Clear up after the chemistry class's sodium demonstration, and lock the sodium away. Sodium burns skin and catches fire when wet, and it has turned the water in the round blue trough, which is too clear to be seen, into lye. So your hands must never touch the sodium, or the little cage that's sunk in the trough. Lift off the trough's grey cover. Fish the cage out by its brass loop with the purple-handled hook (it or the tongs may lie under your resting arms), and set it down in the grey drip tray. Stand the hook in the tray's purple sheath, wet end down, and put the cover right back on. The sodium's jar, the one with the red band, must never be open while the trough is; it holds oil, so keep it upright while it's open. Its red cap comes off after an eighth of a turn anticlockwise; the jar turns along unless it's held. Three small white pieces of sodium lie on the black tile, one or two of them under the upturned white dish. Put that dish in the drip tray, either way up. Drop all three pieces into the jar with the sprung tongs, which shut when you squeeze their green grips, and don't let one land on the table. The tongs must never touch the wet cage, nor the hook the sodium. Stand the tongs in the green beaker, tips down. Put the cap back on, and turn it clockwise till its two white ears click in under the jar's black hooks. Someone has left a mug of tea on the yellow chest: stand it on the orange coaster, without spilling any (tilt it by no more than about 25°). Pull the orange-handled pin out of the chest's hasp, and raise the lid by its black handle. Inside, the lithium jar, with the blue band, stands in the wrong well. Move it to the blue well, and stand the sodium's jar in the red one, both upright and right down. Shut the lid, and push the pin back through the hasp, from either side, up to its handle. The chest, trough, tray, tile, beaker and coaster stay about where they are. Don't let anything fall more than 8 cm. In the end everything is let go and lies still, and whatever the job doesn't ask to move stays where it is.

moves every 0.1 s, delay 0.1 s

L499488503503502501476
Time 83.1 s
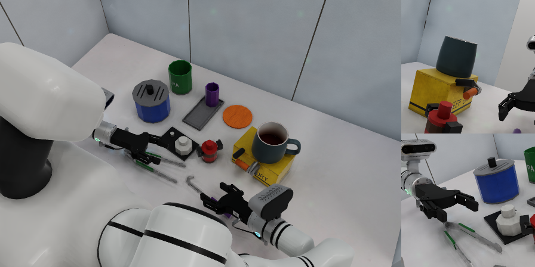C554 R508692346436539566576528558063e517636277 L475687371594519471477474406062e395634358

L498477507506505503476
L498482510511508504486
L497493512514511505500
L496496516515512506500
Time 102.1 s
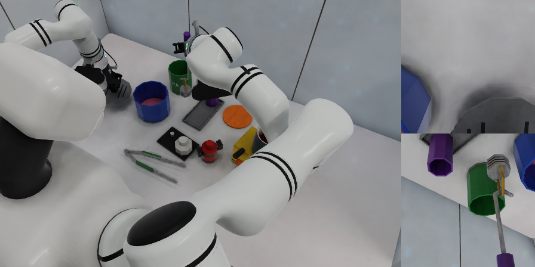C554 R494639425482559579402499478017e538595315 L429693439504596527401500513020e387614381

R523519498500504500490
R522524499500504500490
R520524498499504500490
R514523499500503500490
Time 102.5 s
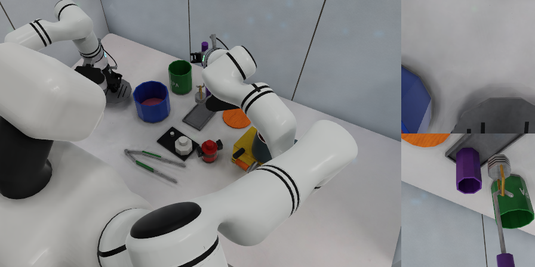C554 R504647424488559580401499485017e540601311 L429693439504596527401500513020e387614381

R512523501501502500490
R507518499
R502514501
R500515503
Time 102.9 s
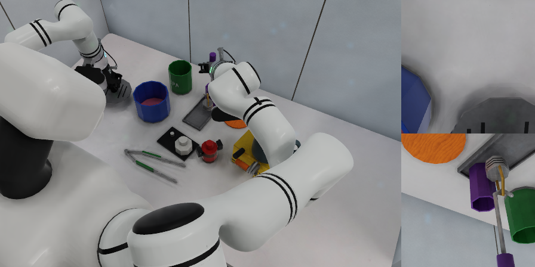C554 R509655424490559580401500488017e539605308 L429693439504596527401500513020e387614381

R501514501
R499510500
R499510500
R499512499
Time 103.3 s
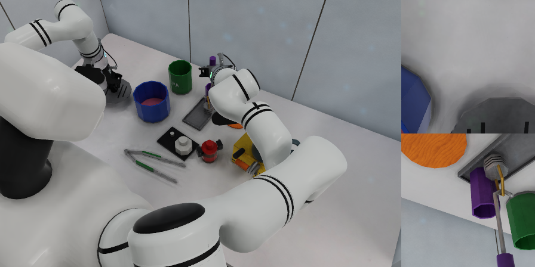C554 R509659425490558581401499488017e538607308 L429693439504596527401500513020e387614381

R499507500
R499506500
R499507500
R499508499
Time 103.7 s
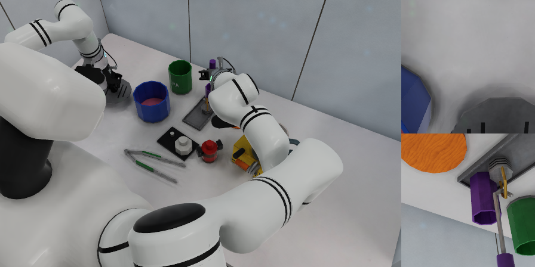C554 R509662425490558581401499488017e537608308 L429693439504596527401500513020e387614381

R500508499
R500507499
R499506499
R499504500
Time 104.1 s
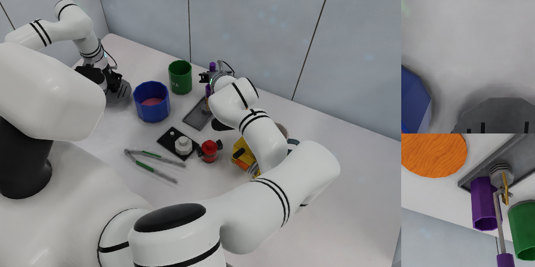C554 R509664425490558581401499488017e536609308 L429693439504596527401500513020e387614381

R500503500
R499502499
R499501499
hold
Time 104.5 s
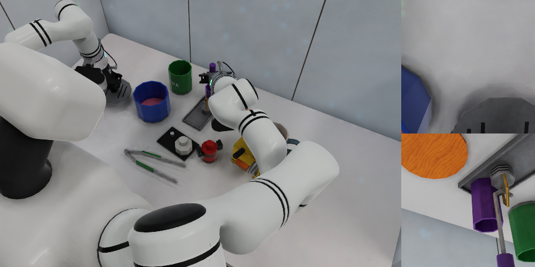C554 R509665425490558581401500488017e536609308 L429693439504596527401500513020e387614381

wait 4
R507501501
R514501502
R517493502
R514485502
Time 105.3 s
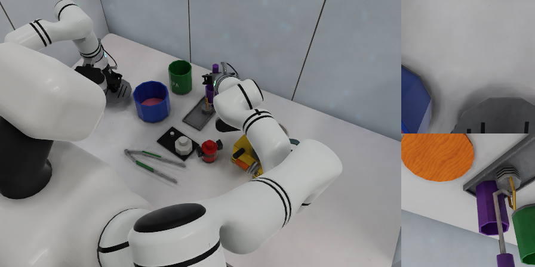C554 R512665425489559580401499487017e537608308 L429693439504596527401500513020e387614381

R507474502
R503466501
R500469506500505500490
R501478510500510499490
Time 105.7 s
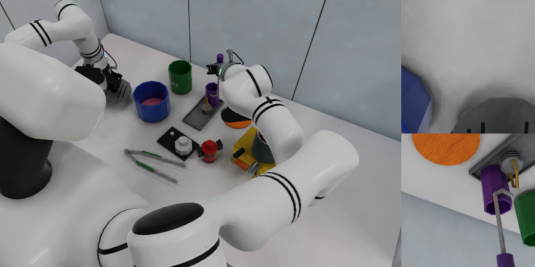C554 R515655426491559580401499489017e540603309 L429693439504596527401500513020e387614381

R495491512500512499490
R493499511500511499490
R493503509500509499490
R495501507500507500490
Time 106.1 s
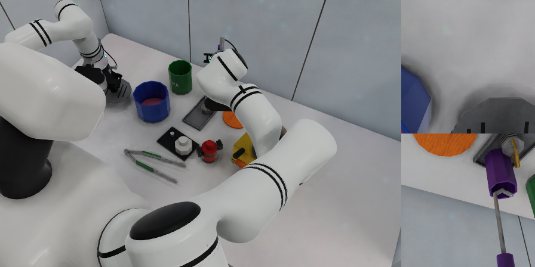C554 R514652430505559580400499506017e534604314 L429693439504596527401500513020e387614381

R496500506500505500490
R497500506500505500490
R497500506500506499490
R496500506501506499490
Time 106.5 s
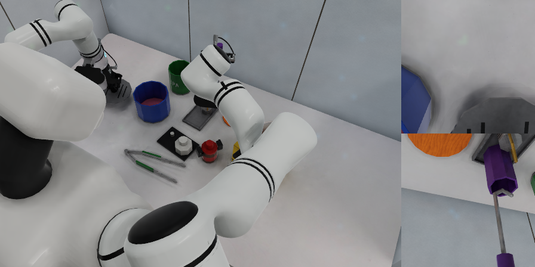C554 R514653432512560579401500516017e528605318 L429693439504596527401500513020e387614381

R496500506501506500490
R497500504500504500490
R497499503e499492505
Re503493503
